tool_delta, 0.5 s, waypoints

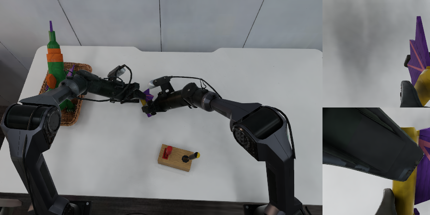R -61 774 389, -67 72 19, 66 46 59, 59. L -102 738 407, 73 68 10, 68 -73 -6, 34. Camera 855, -2 90 44, 100 3 0

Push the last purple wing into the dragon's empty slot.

R500500500500500500459 L504498510502502499501
